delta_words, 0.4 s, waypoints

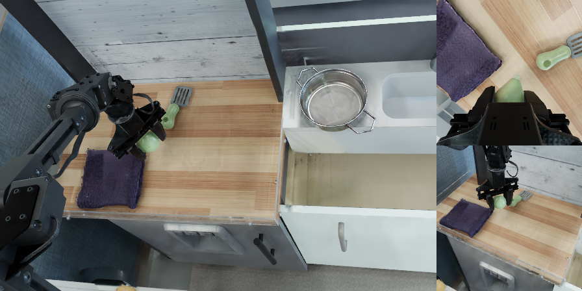R -288 628 330, 0 100 -2, 71 1 70, 35. Camera 686, -24 87 43, 96 27 0

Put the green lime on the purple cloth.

R left 56 near 18 tipaway 1 cw 14 close 7
